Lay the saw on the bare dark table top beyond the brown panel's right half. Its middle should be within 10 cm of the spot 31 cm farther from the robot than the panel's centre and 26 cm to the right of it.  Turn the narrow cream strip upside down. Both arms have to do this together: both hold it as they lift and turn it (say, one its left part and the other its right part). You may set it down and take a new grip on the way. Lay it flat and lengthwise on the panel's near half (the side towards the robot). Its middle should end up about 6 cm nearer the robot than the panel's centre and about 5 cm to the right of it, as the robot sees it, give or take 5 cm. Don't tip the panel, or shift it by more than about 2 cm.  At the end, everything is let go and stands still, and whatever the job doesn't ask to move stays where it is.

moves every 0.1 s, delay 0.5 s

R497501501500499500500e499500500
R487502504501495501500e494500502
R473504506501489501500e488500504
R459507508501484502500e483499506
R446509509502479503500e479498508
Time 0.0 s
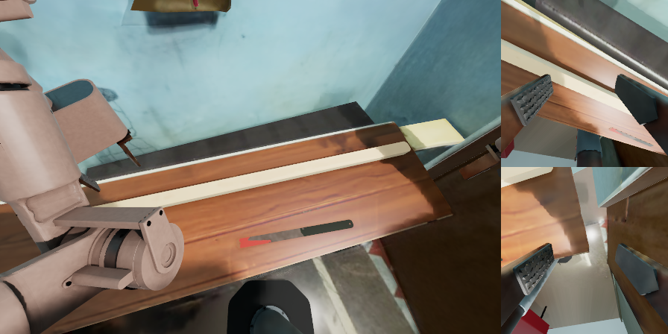C560 R638598304501600500600499502082e657564260 L432599302502600500574499567082e454566260

R435509507502475503500e475497509
R427510503503472503500e471496510
R421510498504470503500e469495509
R418510492503469503500e467493510
R416511486504468502500e466490510
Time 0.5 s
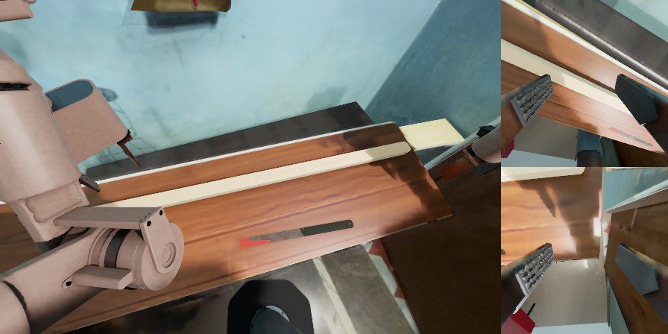C560 R625601306499600501598501521082e652564261 L432599302502600500574499567082e454566260

R418511479504467501500e467489509
R423512473504467501500e467488508
R430512470505469501500e469487507
R438513468505470500500e470487506
R448514469505472499500e471486505
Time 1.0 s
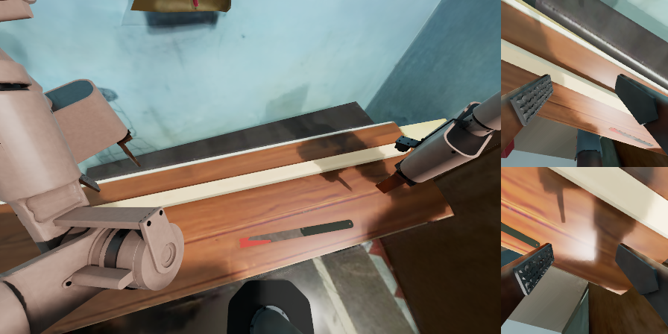C560 R586608305492600503573503569082e638562266 L432599302502600500574499567082e454566260

R457514471505475498500e474486505
R465513474505478498500e476487503
R473512478505481498500e480488503
R480509484504485499500e484490502
R486506490503489499500e489492501
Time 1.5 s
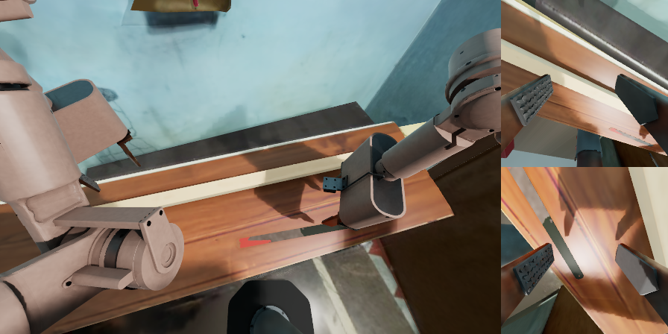C560 R550616289489599505523498597082e623556269 L432599302502600500574499567082e454566260

R492503495502494499500e492495501
R496500499e497498500
R498498501
R498498501
R498498501
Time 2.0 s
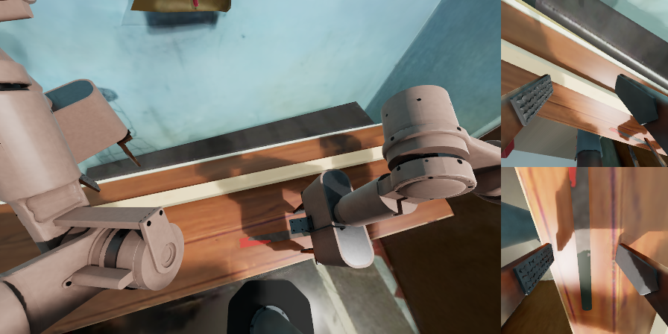C560 R535624277490599509488490599082e613550270 L432599302502600500574499567082e454566260

R499498501
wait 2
R499500500500500500460
R499501501500500500460
R500502501500500500483
R500503501500500500494
R499503501
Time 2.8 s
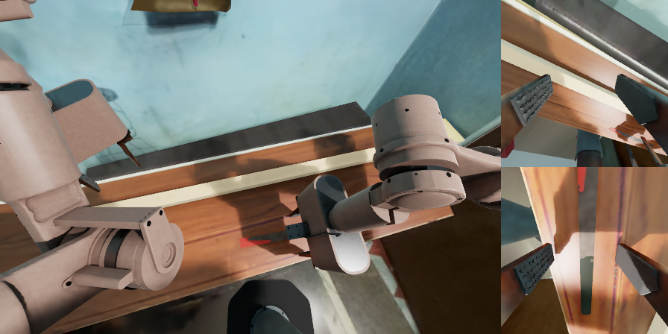C560 R534624276490599509484489598082e611549271 L432599302502600500574499567082e454566260

R499502501
R500502500
R500502500
R500503500
R500503500
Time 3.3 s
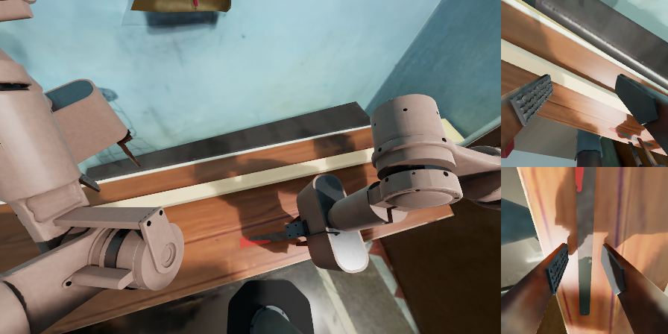C560 R534625277490599510484489598042e611549271 L432599302502600500574499567082e454566260

R500502500
R500502500
R500503500
R500503500
R500503500
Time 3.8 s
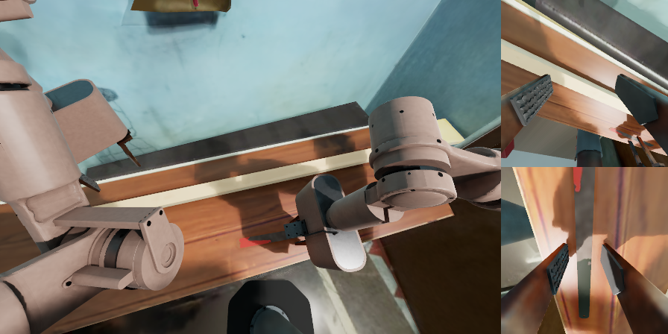C560 R534626277490599510484489598041e611550270 L432599302502600500574499567082e454566260

R500502500
R500500500
hold
R501500500
R501499500
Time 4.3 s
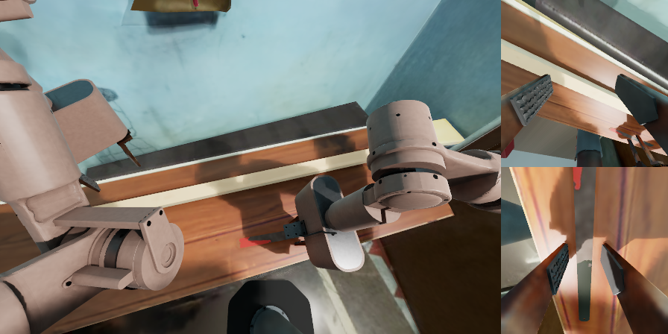C560 R533627277490599510484489598041e611550270 L432599302502600500574499567082e454566260

hold
R500500500500500500495
R500500500500500500495
R500500500500500500462
R500500500500500500463
R500500500500500500482
R500500500500500500482
R500500500500500500482
R500494500
R501488500
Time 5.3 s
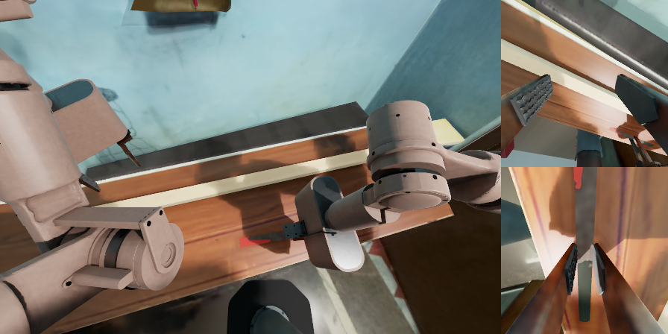C560 R533627277490599510484489598019e611550270 L432599302502600500574499567082e454566260

R502474505
R502463509
R504460516
R506460521
R504476514
R501493505
hold
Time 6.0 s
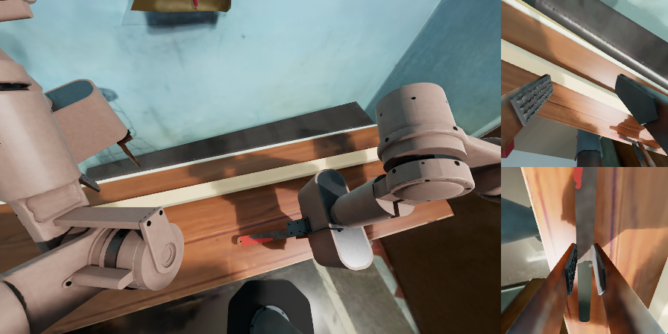C560 R534620278490599509483489598019e611547272 L432599302502600500574499567082e454566260

hold
R497499504e499500500
R491497517501500503490e499501499
R485495534503501507490e501503499
R482494551505502509490e501504499
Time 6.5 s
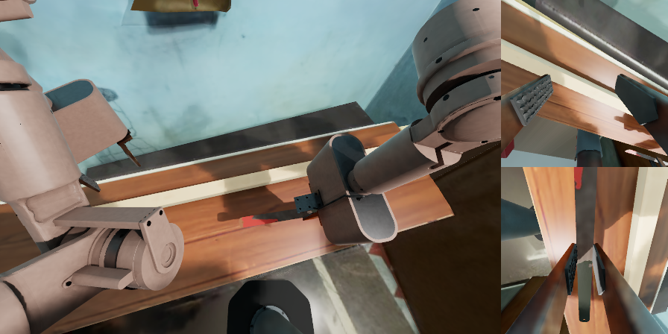C560 R535607284489599510484489598019e612539276 L432599302502600500574499567082e454566260

R486494566507502509490e500504499
R493495578508503508490e499504498
R504498584509503506490e499505498
R516503586510503504490e500505498
R529510581510503501490e501505499
R539516573509502499490e501505499
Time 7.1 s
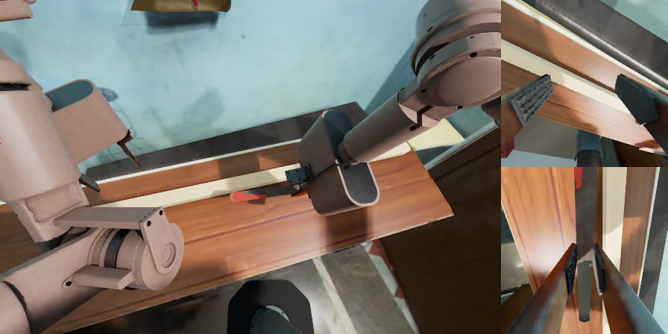C560 R529605301480597515484481597019e612540275 L432599302502600500574499567082e454566260

R547522564507501496490e502505499
R549527551505500495490e501504499
R544527537504499494490e502504499
R538525526503499495490e502503500
R529520516502499496490e502503500
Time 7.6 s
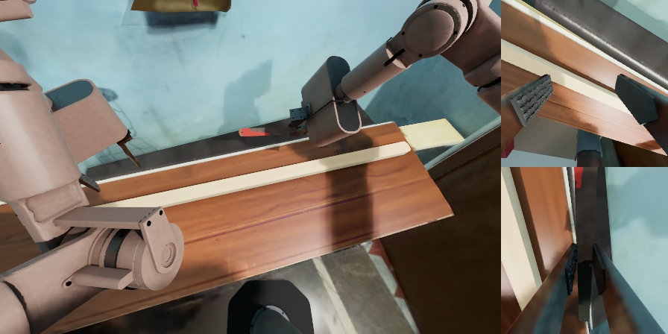C560 R536606345474591533488463592019e611543275 L432599302502600500574499567082e454566260

R518512508e501502500
R507505503e499500500
R502501501
R500500500
hold
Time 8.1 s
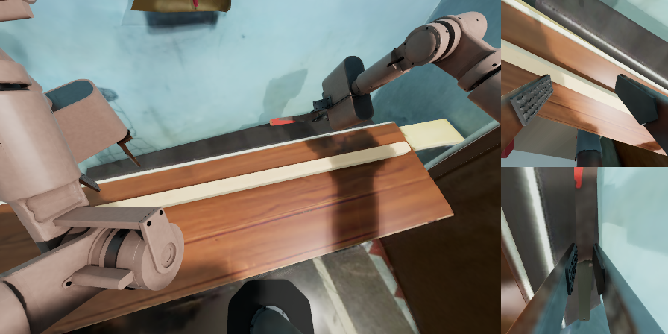C560 R558618367482589541481456588019e612544275 L432599302502600500574499567082e454566260

hold
R500506500
R500512500
R500515499
R499510499
R500506500500500499505
R500506500
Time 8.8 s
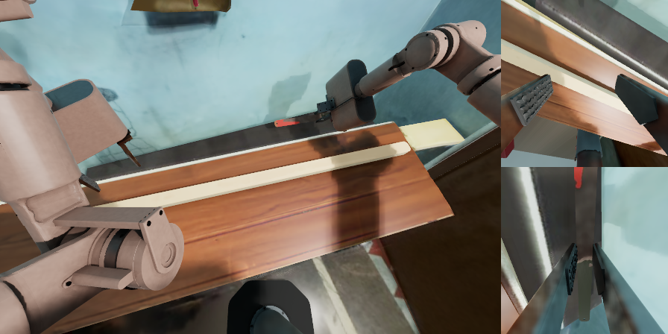C560 R561621368483589542481455588019e612545274 L432599302502600500574499567082e454566260

R499504499500500500514
R499500500500500500505
R500497500500500500505
R500496500500500500505
R502483495500500500519
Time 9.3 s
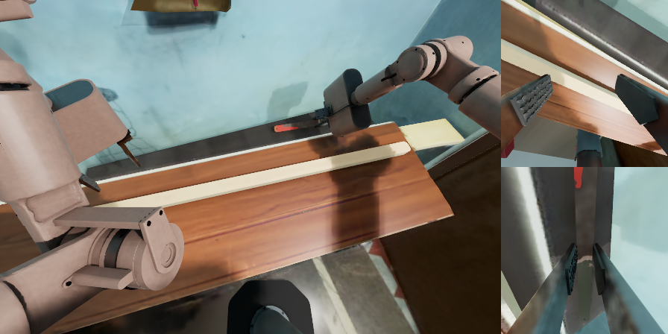C560 R562627368484590541481456588019e611546274 L432599302502600500574499567082e454566260

R504470490500500500517
R507457486500499500519
R509451482500500500514
R507469489500500500505
R503492498e508497503
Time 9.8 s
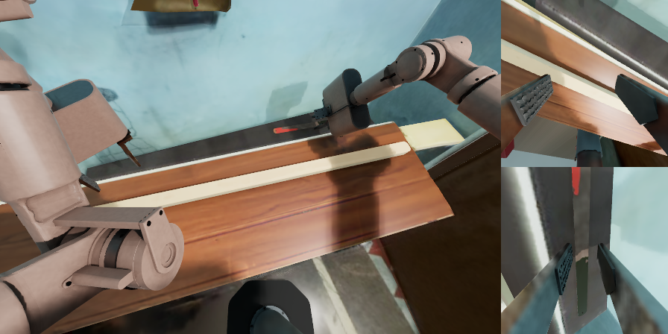C560 R561625368483589542481456588037e612546274 L432599302502600500574499567082e454566260

hold
hold
hold
hold
R491500491498499501500e499499500
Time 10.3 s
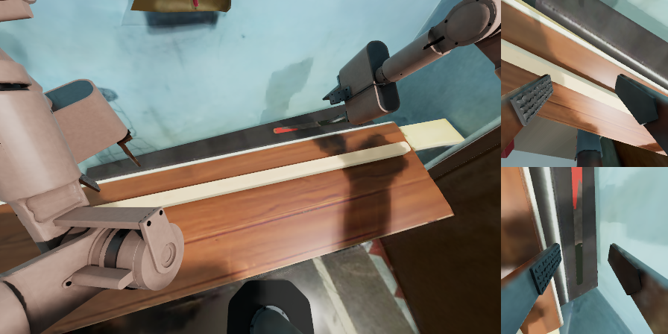C560 R563607361483589541481456588062e620548274 L432599302502600500574499567082e454566260

R469502467493498504500e494497500
R448505439486497506500e489494501
R441504420481495505500e485490502
R448502414480495502500e484489502
R463501423483495500500e487490501
R480500449490496499500e493494501
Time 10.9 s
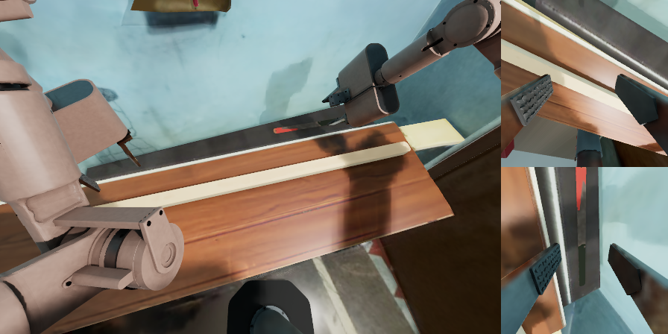C560 R561608358481590538481458589062e620547275 L432599302502600500574499567082e454566260

R493500480496498499500e497497500
R499500497
hold
hold
hold
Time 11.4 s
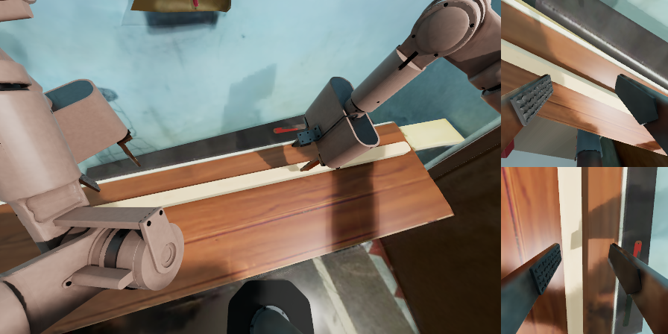C560 R537609319474596508477486596062e614544275 L432599302502600500574499567082e454566260

L497500500e499500501
L490500500500496500500e496498502
L479501499500491500500e493497504
L469501498499489499500e489494507
L461501496499485498500e485492509
L455500493499482498500e483490510
L452501489499481497500e481489511
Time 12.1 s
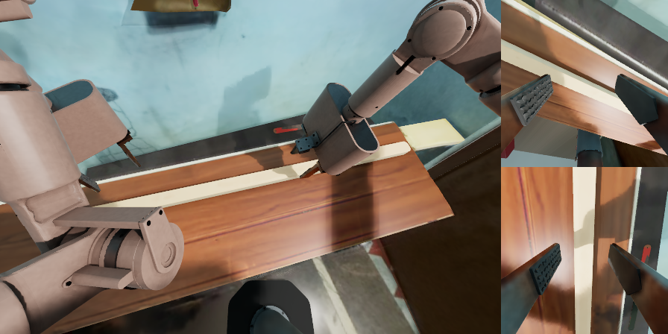C560 R536610316475597505476489596062e614543275 L431599302502600500574498567082e454565260

L452503485499479496500e480487511
L455504481499478495500e479485511
L459506479499478493500e479483512
L465507477500479491500e478481512
L474509477501479489500e479479512
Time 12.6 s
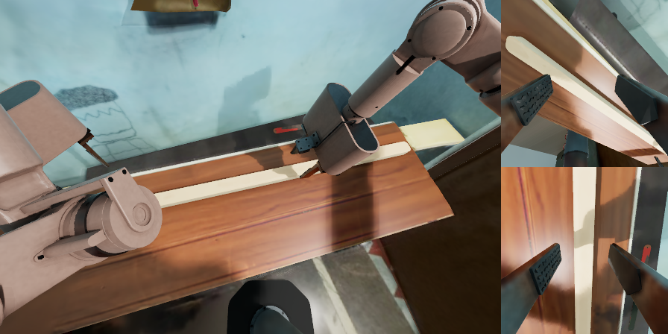C560 R536610316475597505476489596062e614543275 L413600299505600499555498584082e448562264

L483510479501480488500e480479511
L491510482501482488500e481479510
L499510485502484487500e482478509
L506510490503487486500e483478509
L510508495503489487500e484479508
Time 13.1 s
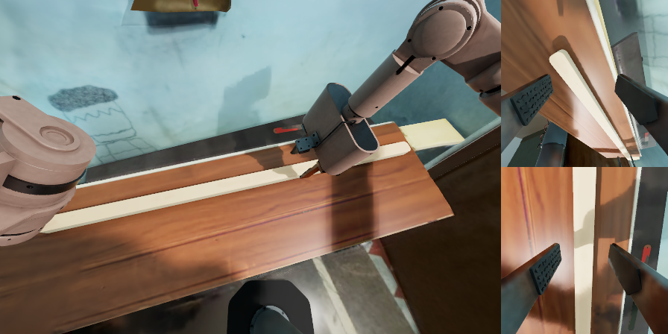C560 R536610316475597505476489596062e614543275 L392604288518598502519495598082e437553270

L512506499503490488500e486481506
L513504502503492489500e488483505
L512502503503495491500e490486504
L510501504503496494500e494490503
L506500503502498497500e497494502
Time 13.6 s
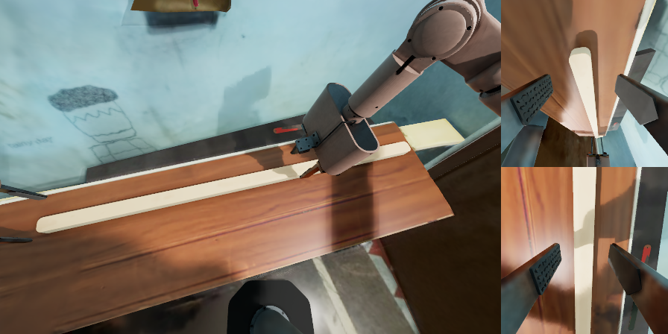C560 R536610316475597505476489596062e614543275 L391609280538592512488491599082e428543274

L502500501e498497501
hold
hold
hold
hold
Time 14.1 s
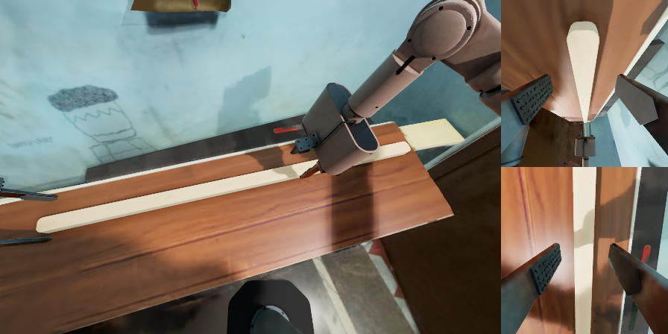C560 R536610316475597505476489596062e614543275 L397611281550584522476489597082e423536277

R500506500 L500503500500500500477
R499512500 L500505500500500500477
R499514499 L499507500500500500490
R499514499 L499507500e501519493
R499514500500501500488 L500510501500500500490e501523491
R499515501500501500488 L500514500500501500490
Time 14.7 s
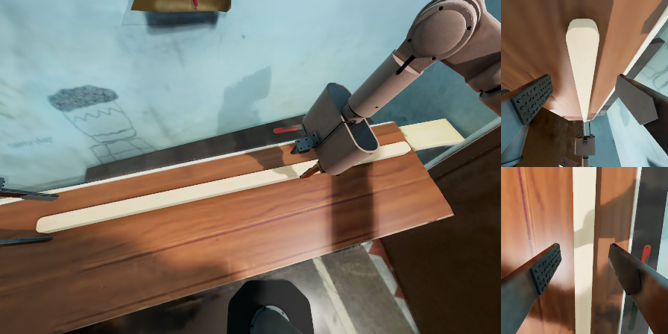C560 R536610316475597505476489596062e614543275 L397611282550584522476489596075e423536277

R500509500500500500495 L500509499499500499495
R500504500500500500490 L499505500499500500490
R500504501500500500491 L500504500500500500490e502512495
R499502500500500500460 L500503500500500500460e501511495
R500501500500500500460 L500502498500501500460
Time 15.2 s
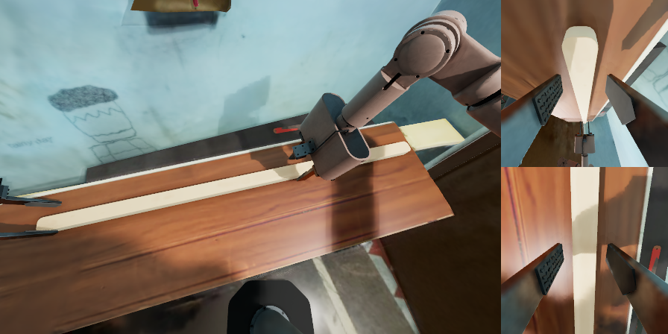C560 R536616317475597506477488597054e613546274 L396615282550583523476488596054e423541274

R500500500500500500468 L500500499500500500468
R500500500500500500468 L500500500500500500468
R499500500500500500468 L500500500500500500468
R500494499 L500494499
R500488499501500501490 L501488499501500500490
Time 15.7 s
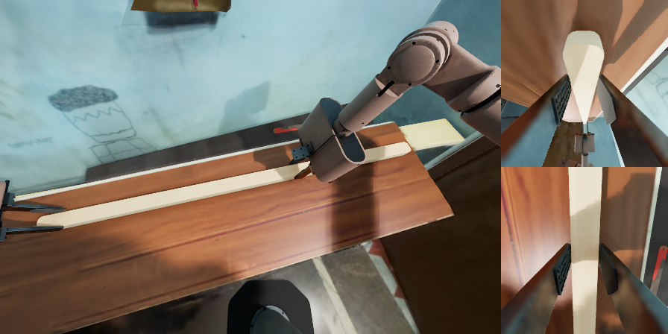C560 R536619317475597505477489597033e613547273 L397617282551583522476489596033e423545273

R502475488508500502490 L503475488508500502490
R505464479514499503490 L505464477514499504490
R505479486509499502490e525504502 L503477484509499502490e498505497
R502495496503499501490e509498502 L500494496
hold
hold
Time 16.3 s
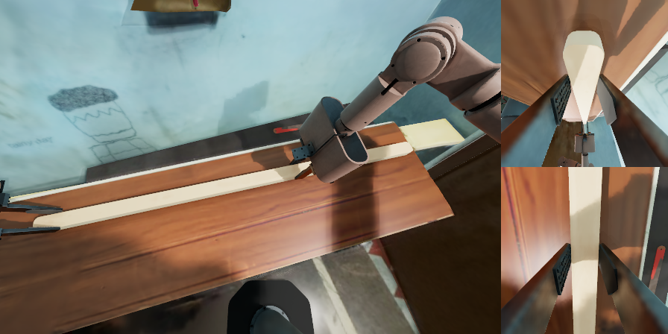C560 R536616315475597508477486596034e614547273 L397614281550583524476486596033e423544273

R501500495503500500490 L501500495503500501490
R502500490507499501490 L502501489507500502490
R503501487508499502490 L503501486508500502490
R503501487508500502490 L502501486507500502490
R503501489507499501490 L502501487507499501490e491498499
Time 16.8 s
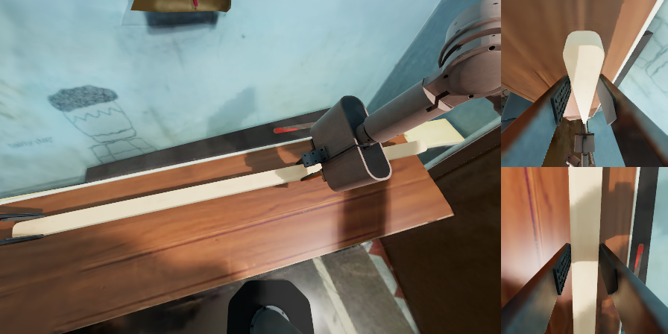C560 R537608311472595517477476594034e623549273 L398606276548581533476476594033e423545272

R502503489507499501490 L502502487507499501490e489496500
R502503489507499502490 L502502488507499502490
R502504487507499502490 L502503487507500502490
R503504487508500502490 L502504486507500502490
R502503487508499502490 L501504487507500502490e484498496
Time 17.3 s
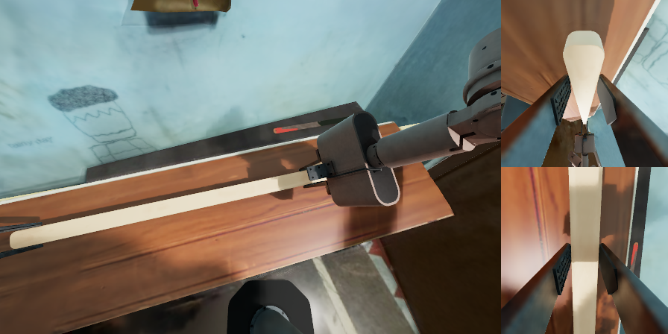C560 R538608306471592527478466591034e628553272 L399606272546579541477466591033e422549270

R502504488507499502490e509503497 L501504487507499501490e482494497
R502505488507499501490e508502498 L502504488508499501490
R502505488508499501490 L501504488508499501490
R502506488508499502490 L502505487507499502490e483505490
R502505489506500501490 L501505488505499502490e483499493
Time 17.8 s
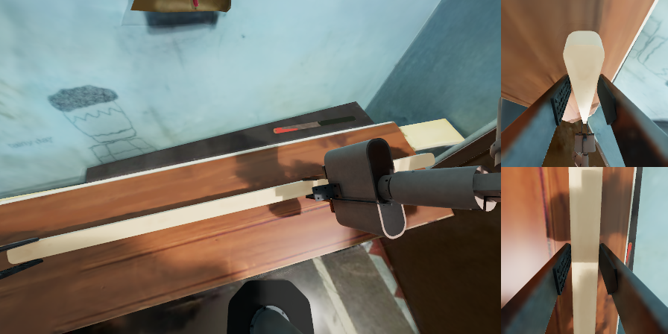C560 R540610300467586540479452585034e633558268 L401608264543574552479452585033e416551267

R502505489506500501490e503501498 L501504489506499501490
R502506488507499502490e505500499 L501505488507499501490
R502505489506499501490 L501505489506499501490e483505488
R501502495503499500490e501502498 L500503493e485494496
R501503493504499501490 L500502493504500501490
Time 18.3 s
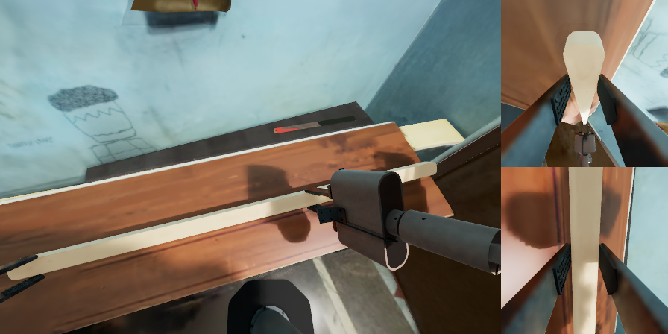C560 R540612294464578551480440578034e637562265 L402611257540567562480440578033e408553263

R501502495503499501490e498491508 L500501495503500501490e489499494
R501502494504499501490 L500503492503499500490e486500491
R501503492506499500490 L500503493505499501490
R500502494504499500490e495498502 L500502494503499501490e488499492
R500503493504499501490 L500503492504500501490e486500490
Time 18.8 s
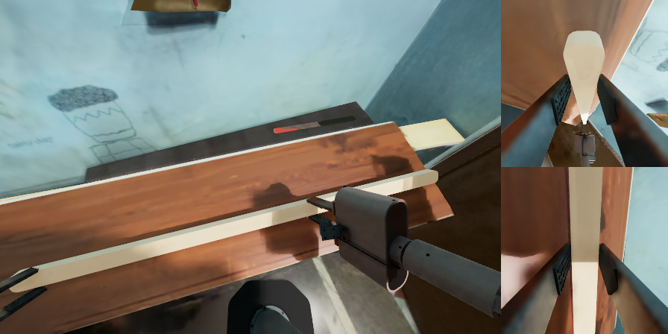C560 R541614290462572558482433572034e638563264 L403613253539562568481433572033e401555258

R500502495503500501490e497501499 L500502496504500500490e488499492
R501504492504499500490 L500504492504499501490
R501504493505499500490 L500503492505499501490
R500503494e497502498 L500502495e488497493
R501503493504500501490 L501503494504500501490e485497490
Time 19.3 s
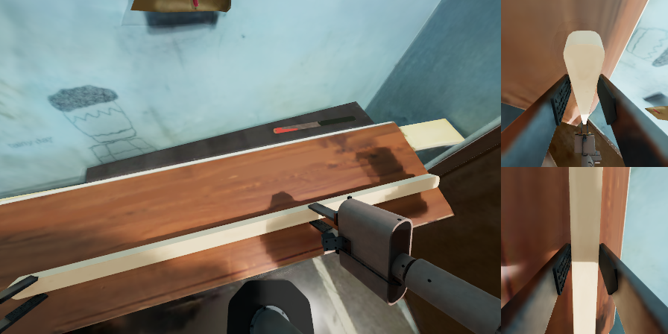C560 R542616287461567563483427567034e636560267 L403614250537558573482427567033e396556254

R502505491508500502490 L500504492507500502490
R501507489508499502490 L500506490508499502490
R501507490508499502490e493508494 L500506490508499502490
R501507492507499502490e491505496 L500506492507500502490e488506481
R499505496507499501490 L500506494506500501490e486501484
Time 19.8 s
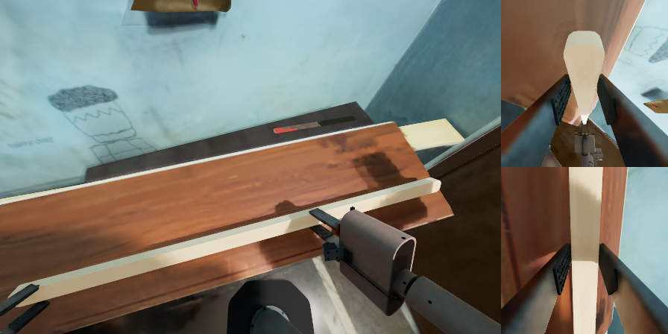C560 R542617284460562567484423561034e634562265 L404616246536553577483423561033e391557248

R499504498504500500490 L498504498504499500490
R499504498 L499504499
R500502499500500500505
R500499500 Le489491498
R500497499500499500514e496495505 Le486488498
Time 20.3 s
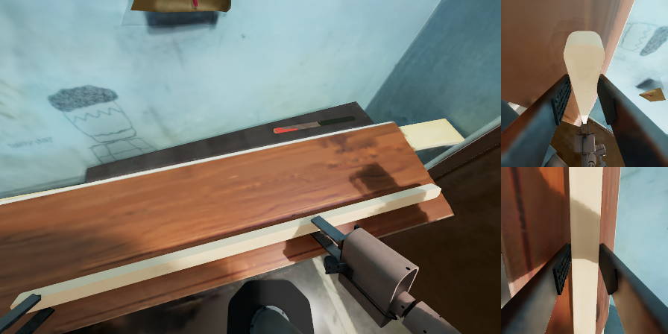C560 R543620281457550575487414550034e632566261 L405619243535543583487414550033e387562239

R500496498e495494506 L498499500
R501494497493501497500
R502494495486502495495
R502496497483503495500 Le490491498
R501497500483503495500 Le488489497
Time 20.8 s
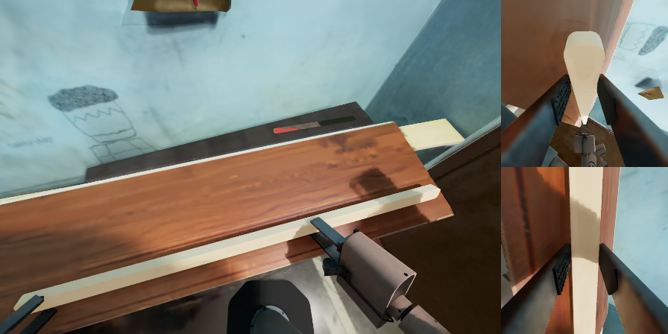C560 R543621280457548576487413548038e631567260 L405621242534541584487413548033e384561237

R501497502484502494507e495474519 L498498501
R500496504484502494507
R500497504484501496508
R501498503484500497505
R501499504483500497500e511474515 Le489491497
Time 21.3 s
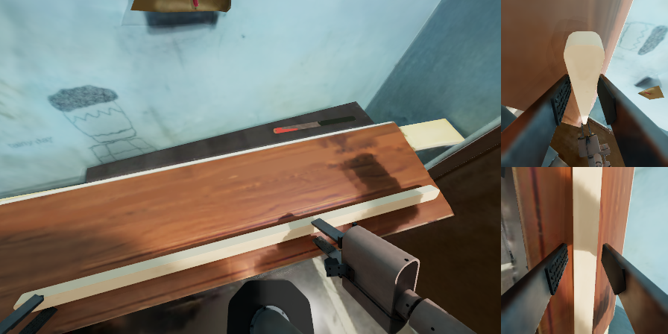C560 R544619278463566566482426564043e629561266 L404621243534541585487413547033e381559236

R500499505482500498500e511474514 Le489490496
R501498504482500499500
R501498505483500500500
R501499504482500501500
R501500504481500501500
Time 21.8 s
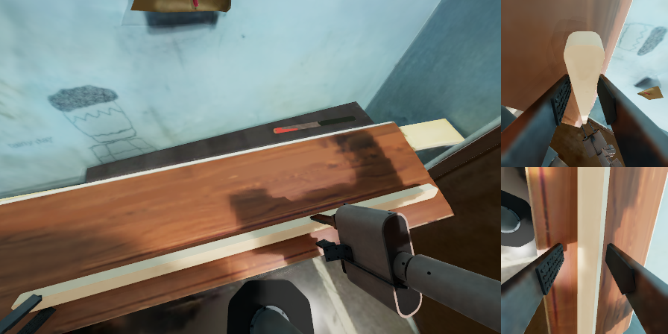C560 R544619278471586542476451584054e631550273 L404620243534541585487413547033e379557236

R501500504481501501500 Le492493497
R501501504483502501500 Le492493496
R500500502489501501500
R500500502490501501500
R500501501488501501500
